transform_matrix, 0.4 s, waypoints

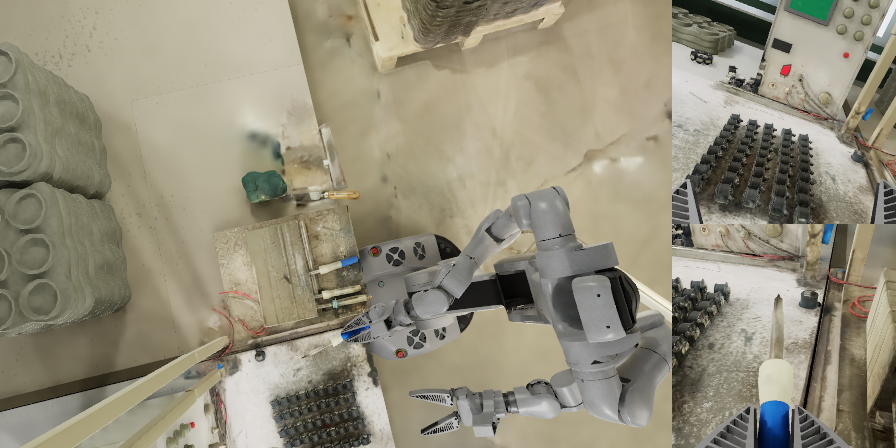R 510 10 73, 81 20 -56, 23 -97 -1, 23. L 364 253 184, 95 -1 -33, 10 -94 32, 119. Camera 523 -195 1444, -4 -11 -99, -97 23 2
right matrix: 0.542 0.233 0.807 0.510 0.126 -0.972 0.196 0.010 0.831 -0.005 -0.557 0.073; gripper: 0.023
left matrix: 0.310 0.097 0.946 0.364 0.335 -0.942 -0.013 0.253 0.890 0.320 -0.325 0.184; gripper: 0.119

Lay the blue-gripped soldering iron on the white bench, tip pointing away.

right matrix: 0.576 0.193 0.795 0.556 0.115 -0.981 0.155 0.037 0.810 0.002 -0.587 0.050; gripper: 0.000
